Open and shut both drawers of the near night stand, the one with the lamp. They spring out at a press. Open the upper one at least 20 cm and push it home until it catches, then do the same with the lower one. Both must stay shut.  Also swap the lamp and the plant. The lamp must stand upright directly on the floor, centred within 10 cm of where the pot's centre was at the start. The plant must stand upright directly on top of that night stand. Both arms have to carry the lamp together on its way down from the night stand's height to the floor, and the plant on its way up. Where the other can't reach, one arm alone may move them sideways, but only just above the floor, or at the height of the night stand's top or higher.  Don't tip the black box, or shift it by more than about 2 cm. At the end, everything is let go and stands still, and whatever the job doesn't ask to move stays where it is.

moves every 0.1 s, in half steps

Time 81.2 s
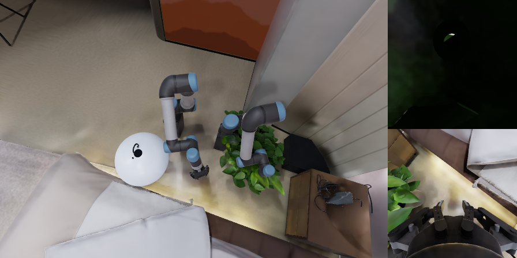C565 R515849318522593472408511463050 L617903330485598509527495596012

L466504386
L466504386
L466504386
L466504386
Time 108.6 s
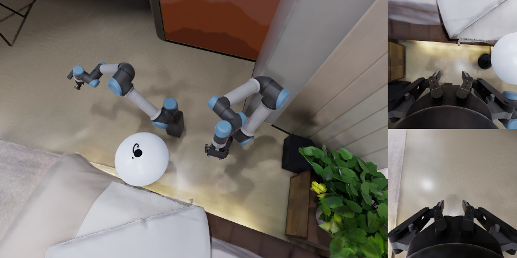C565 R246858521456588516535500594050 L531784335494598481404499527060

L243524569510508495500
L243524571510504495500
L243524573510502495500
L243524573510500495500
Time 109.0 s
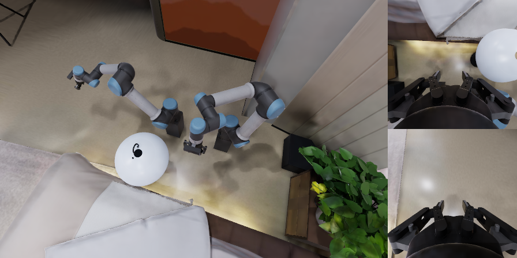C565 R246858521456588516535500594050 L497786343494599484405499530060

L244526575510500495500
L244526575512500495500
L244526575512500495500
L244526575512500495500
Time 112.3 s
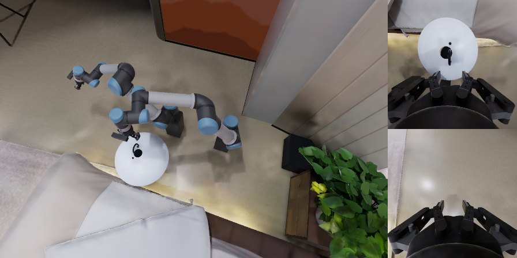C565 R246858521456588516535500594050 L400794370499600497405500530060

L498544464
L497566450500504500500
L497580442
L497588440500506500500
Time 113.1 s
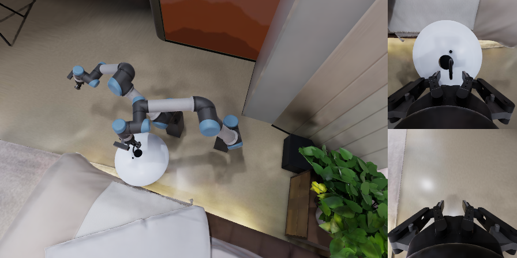C565 R246858521456588516535500594050 L399808360498600497406499533060

L501546490
L502534494
L502524496
L502516496
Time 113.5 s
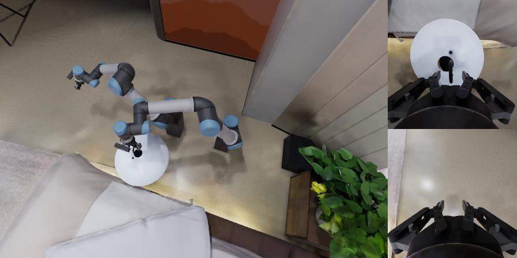C565 R246858521456588516535500594050 L399812360498600497406500533060

L502512498
L502512498
L502510498
L500508498
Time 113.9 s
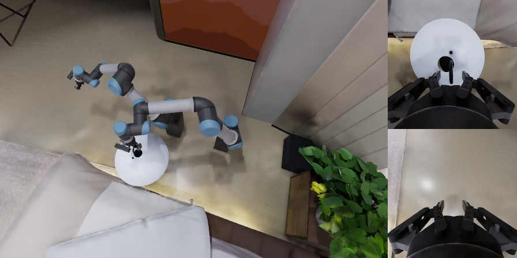C565 R246858521456588516535500594050 L400812360499600497406500533060

L500506498
L500504498
hold
hold
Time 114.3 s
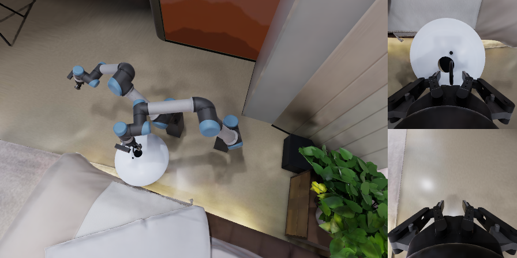C565 R246858521456588516535500594050 L400813359499600497406500533060

hold
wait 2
L500498502500500500460
L500498502500500500460
L500498502500500500460
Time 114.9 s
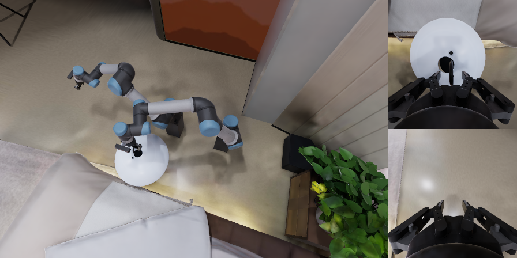C565 R246858521456588516535500594050 L400813359499600497406500533054

hold
L500498502500500500460
L498498502500500500468
L498498500500500502480
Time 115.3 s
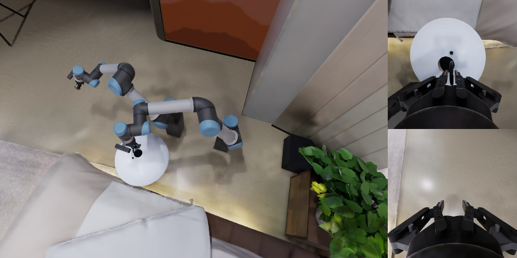C565 R246858521456588516535500594050 L400813359499600497406500533015

L498498500500500502480
L498498500500500502489
L500498500500500500490
L500498500500500500490
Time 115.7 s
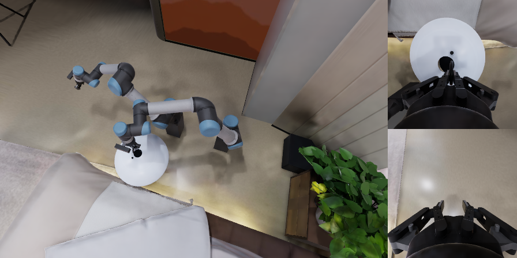C565 R246858521456588516535500594050 L400813359499600497406500533010

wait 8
L500496500
L500492500
L500482500
L500470500
L534464490
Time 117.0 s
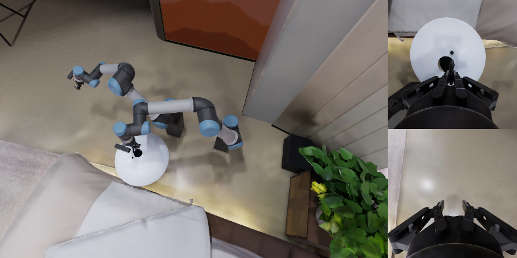C565 R246858521456588516535500594050 L400812359500600497406501533010

L569460480
L612466468
L646472458
L670478451
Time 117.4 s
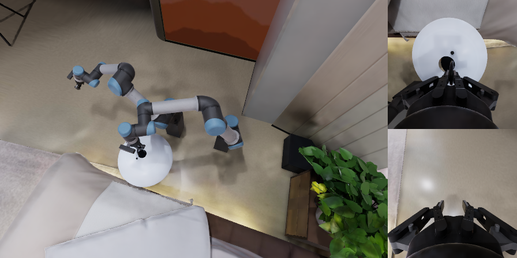C565 R246858521456588516535500594050 L411810357501600497406501533010

L686482448
L695486446
L703488443498498504490
L709488441
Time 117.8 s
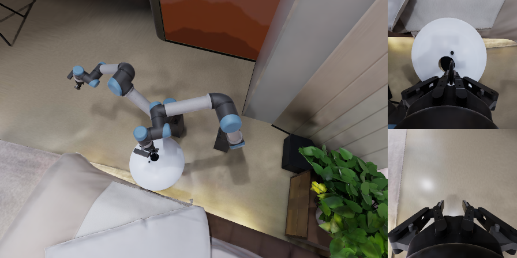C565 R246858521456588516535500594050 L433809350501600497406501533010

L713490441498496504490
L717490439
L719492439
L719492441500496502490
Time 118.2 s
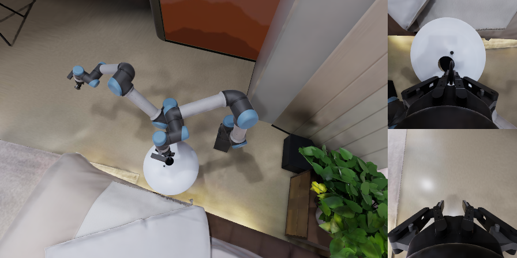C565 R246858521456588516535500594050 L459809343500600497405501532010

L719492441500496502490
L719494445500494502490
L720494447498494502490
L720494451498492502490
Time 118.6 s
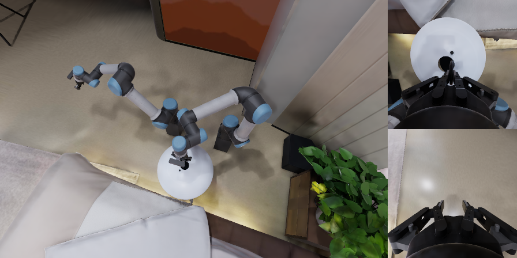C565 R246858521456588516535500594050 L485808336500600497404501530010

L718496455498492502490
L718496459498490502490
L716496463498490502490
L717498467498488502490
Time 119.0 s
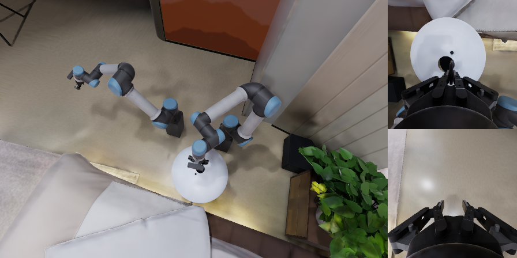C565 R246858521456588516535500594050 L510808330500600497403501526010

L715498471500488502490
L713498475500486502490
L711498477500486502490
L711498481498484502490
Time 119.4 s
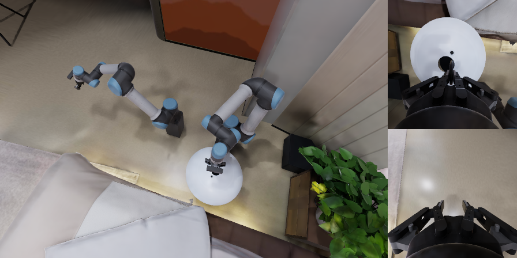C565 R246858521456588516535500594050 L536808327500600498402500521010

L709498483498484502490
L710498485498482500490
L710498489498482500490
L708498497498482500490
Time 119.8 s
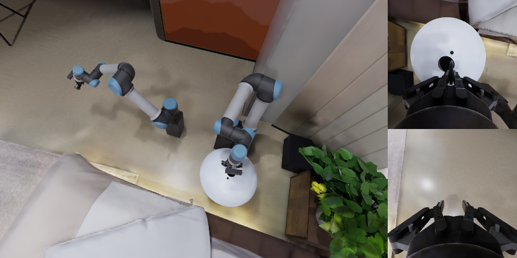C565 R246858521456588516535500594050 L560808324500600497401500514010

L707498505498482500490
L703498521498480500490
L700498534500478502490
L693498554500476502490
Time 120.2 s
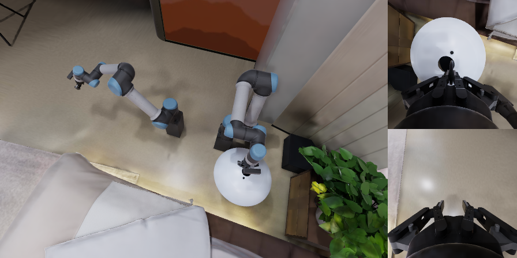C565 R246858521456588516535500594050 L585808326500600497400500506010

L686498568500476502490
L675498587498474500490
L665498600498474500490
L654498614498472500490
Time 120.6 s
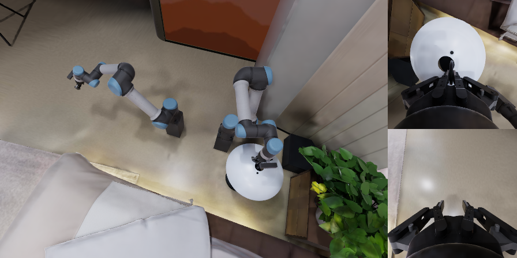C565 R246858521456588516535500594050 L606808335500600498400500495010

L645500625498472500490
L637500633498472500490
L631500639498472500490
L624500642498472500490
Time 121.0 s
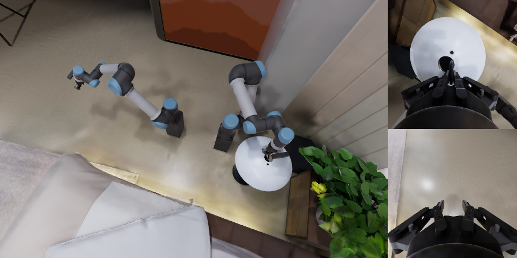C565 R246858521456588516535500594050 L623808350500600497401500484010

L620498644498472500490
L610498646500474500490
L600498647500474500490
L588500650500476500490
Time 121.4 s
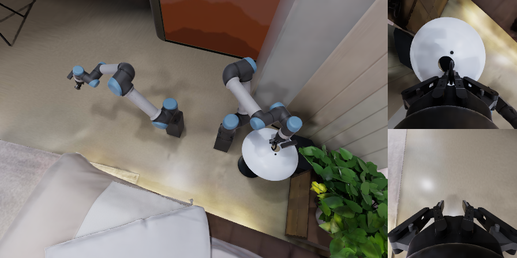C565 R246858521456588516535500594050 L637808367500600498404500473010

L576500650498478500490
L562500651498480498490
L552500650498480498490
L540498646498482498490
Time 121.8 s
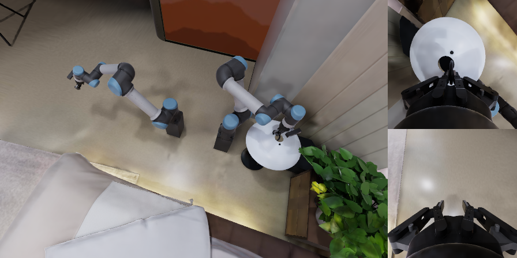C565 R246858521456588516535500594050 L645808384501600497407500464010

L532498645500482500490
L523498641500484500490
L515500639500486500490
L511500638500486500490
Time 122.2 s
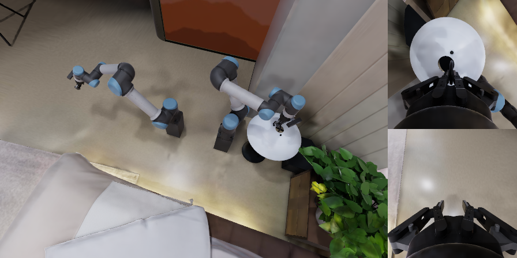C565 R246858521456588516535500594050 L649808401501600498409500458010

L509500638498486498490
L507500638498486498490
L507500636498486498490
L506508618498488498490
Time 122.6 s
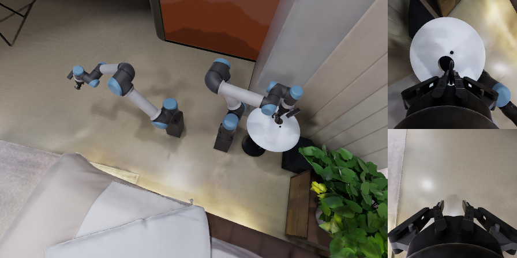C565 R246858521456588516535500594050 L650808418501600498412500453010

L505516600500490498490
L504522568500494498490
L502528542
L501526524
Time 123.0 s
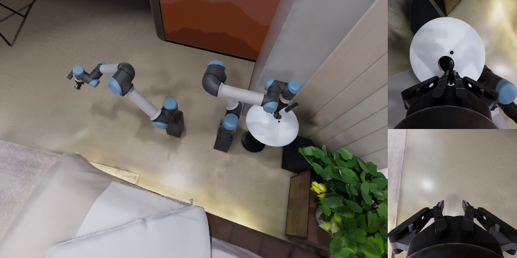C565 R246858521456588516535500594050 L650810427501600498413500450010

L503526512
L502520506
L502514502
L502510502
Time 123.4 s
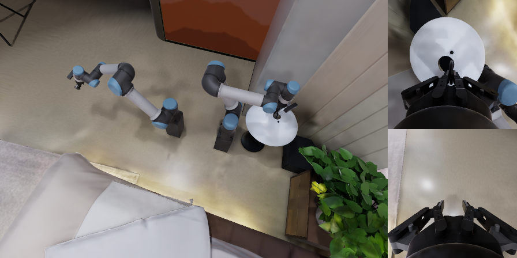C565 R246858521456588516535500594050 L650813428501600498413500450010

L502506502
hold
hold
hold
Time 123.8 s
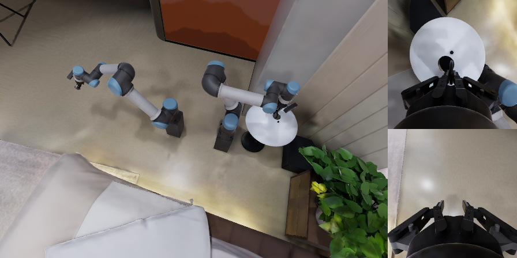C565 R246858521456588516535500594050 L650813428501600498413500450010

hold
hold
hold
hold
hold
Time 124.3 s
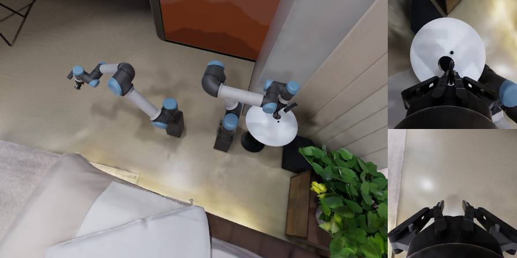C565 R246858521456588516535500594050 L650813428502600497413500450010

L500498498500500502540
L500498498500500502540
L500492500500500502540
L500486500500500502540
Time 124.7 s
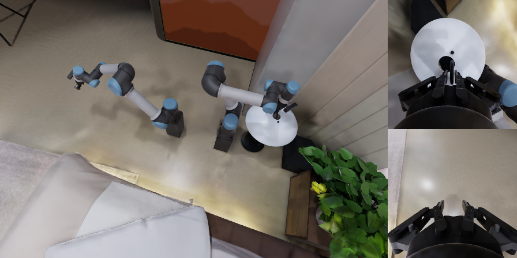C565 R246858521456588516535500594050 L651813428502600497413500450026

L498466500500500502540
L498446500500500502540
L498422500500500502536
L498404500500500502535
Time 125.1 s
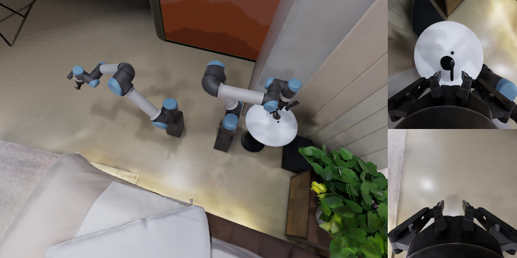C565 R246858521456588516535500594050 L651806428503600497413501450063

L498386502500500502528
L498376502500500502515
L496390502
L496406500
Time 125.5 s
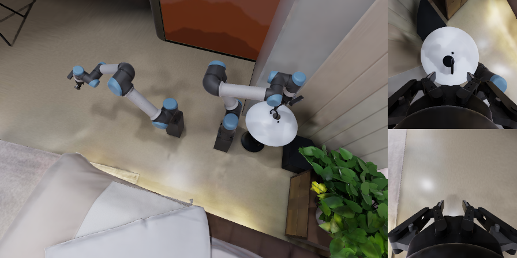C565 R246858521456588516535500594050 L651792428503600497413501450085

L498438500
L498464500
L498484500
hold
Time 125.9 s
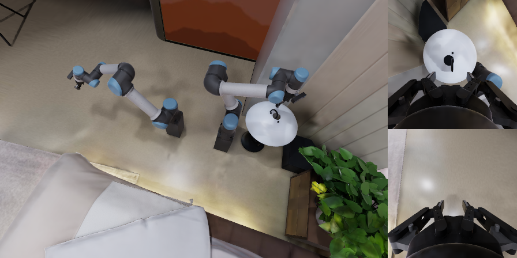C565 R246858521456588516535500594050 L650785428503600497413501450085

hold
L500506500
L500506500
L500506500
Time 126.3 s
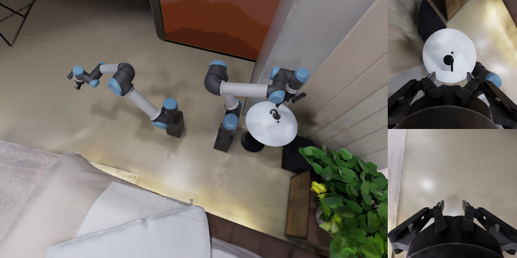C565 R246858521456588516535500594050 L650785428502600497413500450085

hold
hold
hold
hold
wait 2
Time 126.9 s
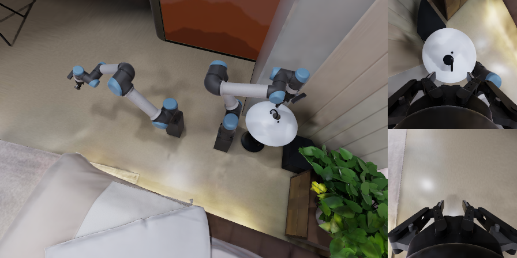C565 R246858521456588516535500594050 L650786428501600497413500450085

hold
hold
hold
hold
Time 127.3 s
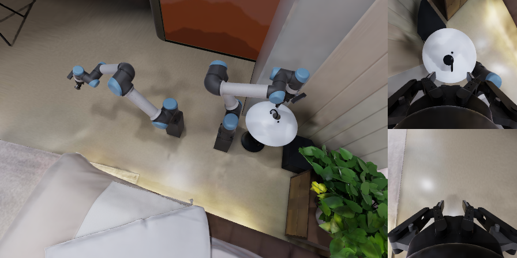C565 R246858521456588516535500594050 L650786428502600497413500450085

hold
hold
hold
hold
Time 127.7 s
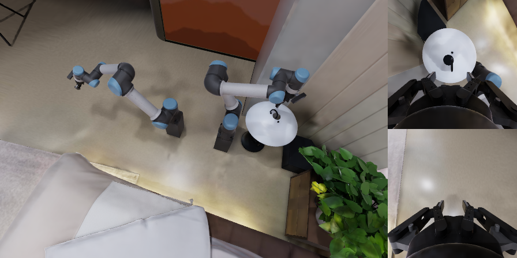C565 R246858521456588516535500594050 L650786428502600497413500450085

hold
hold
hold
hold
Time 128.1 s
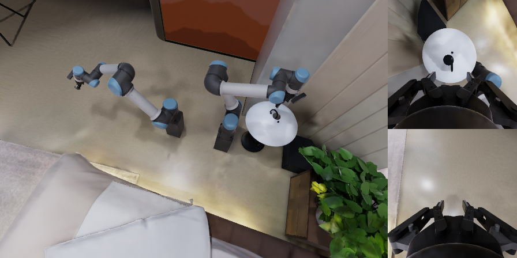C565 R246858521456588516535500594050 L650786428502600497413500450085

done
